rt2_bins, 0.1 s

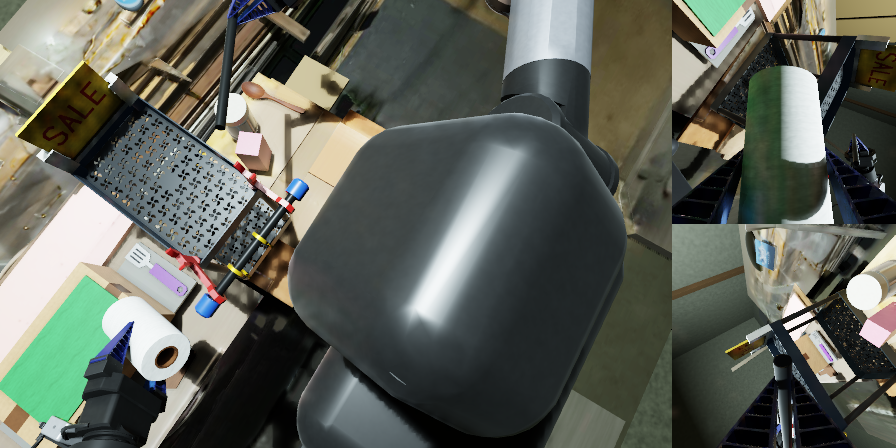R 506 -294 352, 51 70 -50, -57 -16 -80, 15. L 336 235 312, 50 -62 -60, 53 -33 78, 76. Camera 113 25 950, 10 -16 -98, -86 -51 0

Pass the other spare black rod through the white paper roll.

0 136 138 144 134 111 135 255 130 118 143 123 114 114 168
